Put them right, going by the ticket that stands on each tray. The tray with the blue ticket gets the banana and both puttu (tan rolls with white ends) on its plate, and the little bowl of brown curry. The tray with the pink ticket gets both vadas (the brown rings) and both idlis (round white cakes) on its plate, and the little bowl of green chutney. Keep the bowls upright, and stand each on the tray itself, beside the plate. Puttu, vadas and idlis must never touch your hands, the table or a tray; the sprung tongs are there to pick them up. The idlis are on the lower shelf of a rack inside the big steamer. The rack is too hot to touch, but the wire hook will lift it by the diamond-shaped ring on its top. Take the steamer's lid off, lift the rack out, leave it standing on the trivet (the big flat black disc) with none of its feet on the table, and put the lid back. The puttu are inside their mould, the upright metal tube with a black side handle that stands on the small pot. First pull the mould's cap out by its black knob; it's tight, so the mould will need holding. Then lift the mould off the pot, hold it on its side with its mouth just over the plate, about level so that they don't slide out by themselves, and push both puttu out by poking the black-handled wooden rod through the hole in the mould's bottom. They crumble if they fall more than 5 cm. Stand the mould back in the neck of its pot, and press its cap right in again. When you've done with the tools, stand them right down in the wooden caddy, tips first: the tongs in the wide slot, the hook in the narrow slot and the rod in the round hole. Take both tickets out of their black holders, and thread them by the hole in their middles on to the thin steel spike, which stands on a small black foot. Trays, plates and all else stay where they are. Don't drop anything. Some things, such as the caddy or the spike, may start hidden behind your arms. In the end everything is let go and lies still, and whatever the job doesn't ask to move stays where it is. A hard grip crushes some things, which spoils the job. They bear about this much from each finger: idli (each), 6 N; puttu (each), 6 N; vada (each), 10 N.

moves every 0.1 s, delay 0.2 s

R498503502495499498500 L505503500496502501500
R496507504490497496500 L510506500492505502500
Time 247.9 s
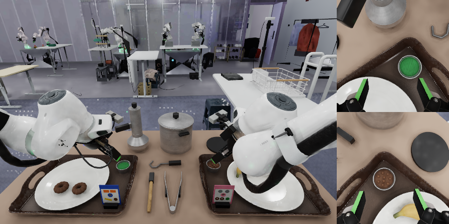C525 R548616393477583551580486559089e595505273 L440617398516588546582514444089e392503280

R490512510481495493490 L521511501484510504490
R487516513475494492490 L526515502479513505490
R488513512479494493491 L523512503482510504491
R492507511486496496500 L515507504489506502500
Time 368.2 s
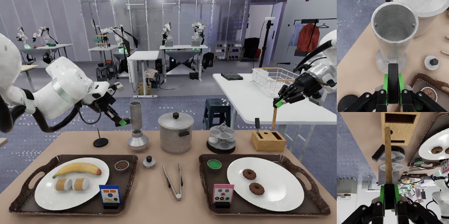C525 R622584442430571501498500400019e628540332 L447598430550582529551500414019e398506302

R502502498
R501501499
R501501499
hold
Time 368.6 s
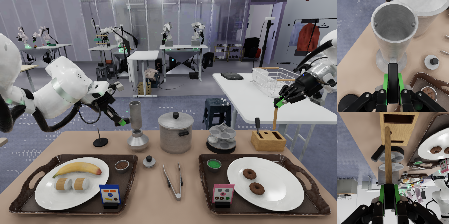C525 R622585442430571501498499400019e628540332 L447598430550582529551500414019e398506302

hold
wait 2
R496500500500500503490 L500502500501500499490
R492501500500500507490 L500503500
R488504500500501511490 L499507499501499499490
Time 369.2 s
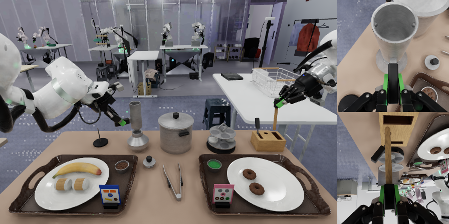C525 R622584441430571500498499400019e628540331 L447598430550581530551500414019e398506302

R489506500501501512490 L499509499501499499490
R493508501501501507490 L500510500
R497509501 L500509500
R498506501 L501505500
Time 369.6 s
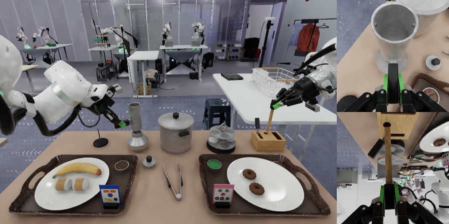C525 R618587441420561501498499400019e629540331 L446601430551580531551500414019e398507302

R499506500 L501504500
R501507500 L500505500
R501508500 L500507500
R500506500 L500504500
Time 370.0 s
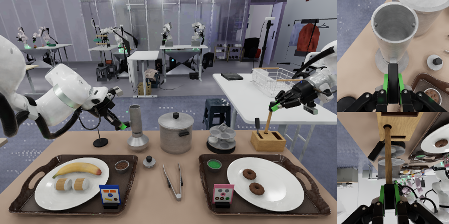C525 R617589441421561501498499400019e629540331 L446603430551580531551500414019e399507303

R500505501 L501502499
R500505501 L500502499
R500504501 L500502499
R500502501
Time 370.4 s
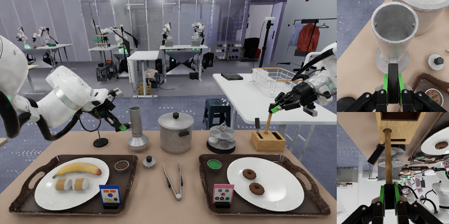C525 R618591441421561501497499400019e630540331 L446605430551580531551500414019e399507304

hold
hold
R500505500
R500509500
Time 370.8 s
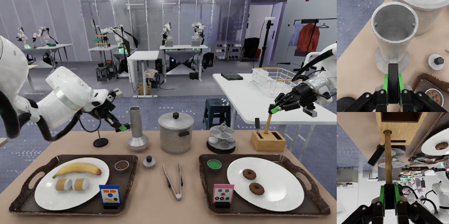C525 R618592441421561502497499400019e630540331 L446605430551580531551500414019e399507304

R500515500
R500516500
R500515500
R500508500
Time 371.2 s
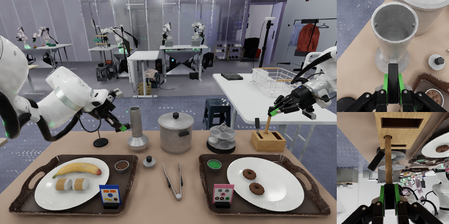C525 R618596441421561502497499400019e630540331 L446605430551580531551500414019e399507304

R500506500
R500506500
R500509500
R500509500
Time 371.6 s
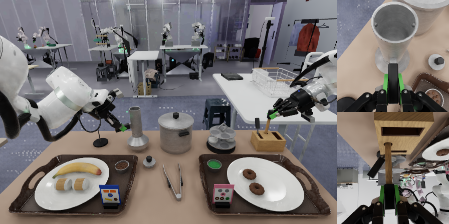C525 R618599441421561502497499400019e630541332 L446605430551580531552500414019e399507304

R500506500
R500504500
R500504500
R500504500500500500514
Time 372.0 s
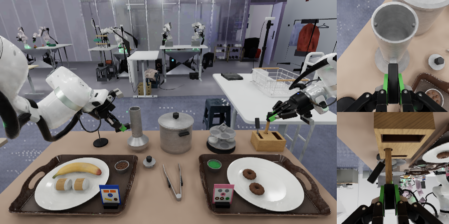C525 R617602441421561502497499400019e630541332 L446605430551580531552500414019e399507304

R500503500500500500513
R500502500500500500513
R500502500500500500505
hold
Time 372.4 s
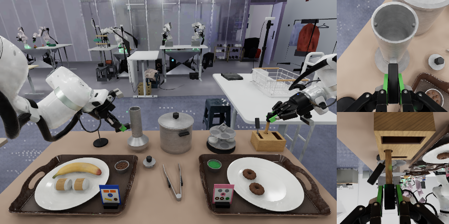C525 R617603441421561502497499400032e630541332 L446605430551580531552500414019e399507304

hold
hold
hold
hold
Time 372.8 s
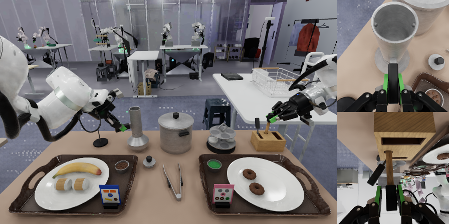C525 R617603441421561502497499400032e630541332 L446605430551580531552500414019e399507304

hold
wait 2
R505497500
R509493500
R517483499501499500500
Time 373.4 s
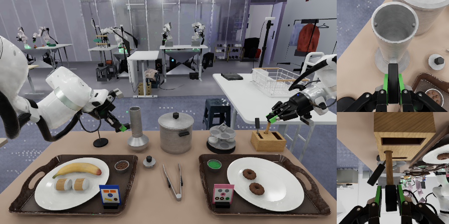C525 R618603441421561502497499400032e630542332 L446605430551580531552500414019e399507304

R521476499502498500500
R512464497509494499500
R500456496515490498500
R477452491521487495500
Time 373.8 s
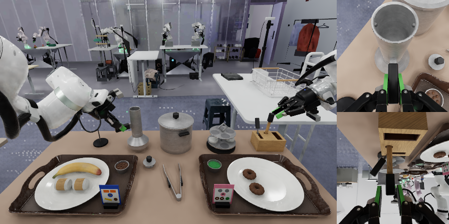C525 R625593441421561503501507400032e631540330 L446605430551580531552500414019e399507304

R463453487524485494500
R450465483524485494500
R446473483524485495500
R444482483523486496504
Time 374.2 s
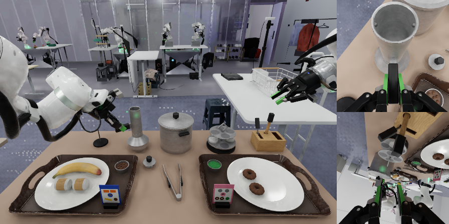C525 R611573437425566508524538411032e623528322 L446605430551580531551500414019e399507304

R442485482521487495500
R439489481520487494506
R437492481520486494500
R437497481520486494500
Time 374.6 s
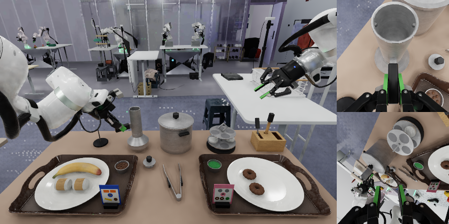C525 R586565430428568513546561435037e610514307 L446605430551580531551500414019e399507304

R437499481520487494500
R437503481519487493500
R439505481518487493500
R440509483518487493506
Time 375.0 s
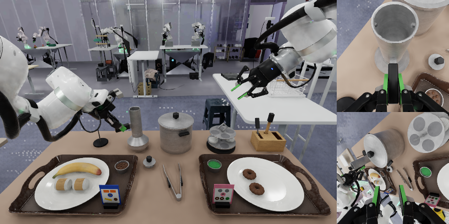C525 R559564422432571519563570467039e598508294 L446605430551580531551500414019e399507304

R441511483518487493506
R441515482517487493506
R441516482517486492500
R442521484518485492500
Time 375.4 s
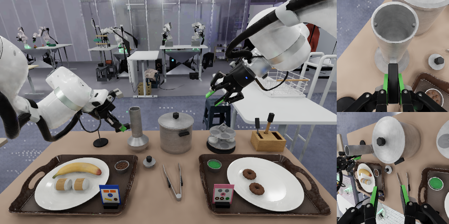C525 R533568415435573523575567500045e590506285 L446605430551580531551500414019e399507304

R442525484518485491500
R445532484517486490500
R447535486517485490500
R452540488518484490500
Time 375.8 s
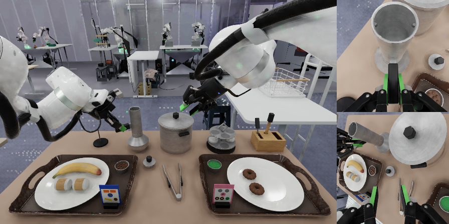C525 R509578407439574528579551534046e586506283 L446605430551580531551500414019e399507304

R456544490517484490500
R464550492517485489500
R468554493517485489500
R478555496515486489500
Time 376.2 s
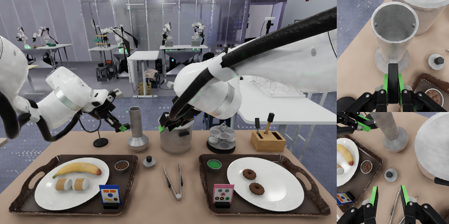C525 R490596402444576533573527563046e583508291 L446605430551580531551500414019e399507304

R484553497514486490500
R492536501510491493500
R496524501506495496500
R498507501503497498500
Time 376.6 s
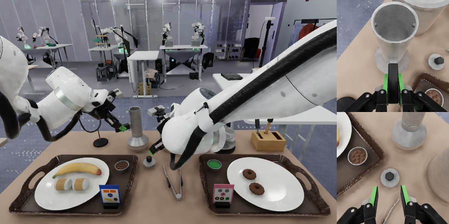C525 R483618400447576538561503579046e581512304 L446605430551580531551500414019e399507304

hold
hold
hold
hold
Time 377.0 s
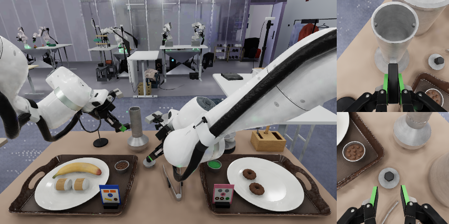C525 R483619401448576538559499581046e580514307 L446605430551580531551500414019e399507304

hold
hold
hold
hold
